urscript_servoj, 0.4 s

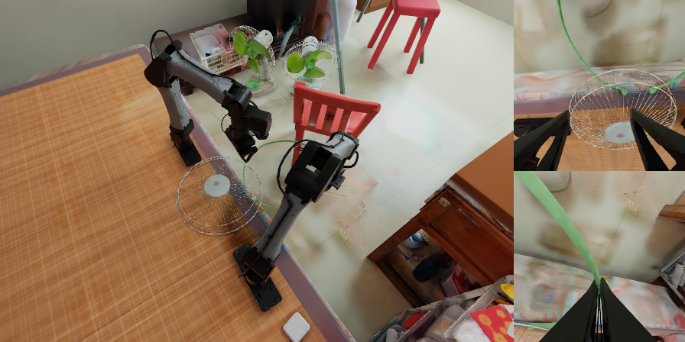R joints 21 133 103 -70 1 -1, 372 -158 11, -17 -8 -98, 38 -93 1, 5. L joints -52 90 69 -70 1 -51, 160 87 119, -2 1 -100, -2 -100 -1, 85. Camera -86 -451 874, 28 48 -83, 86 -50 0
servoj([0.3721, 2.3300, 1.7958, -1.2234, 0.0129, -0.0177]) # right
rq_move(243) # right
servoj([-0.9151, 1.5736, 1.1993, -1.2155, 0.0155, -0.8942]) # left
rq_move(36) # left

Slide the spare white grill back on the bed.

rq_move(255) # right
servoj([-0.7716, 1.7134, 1.1890, -1.0592, 0.0095, -1.1011]) # left
rq_move(35) # left
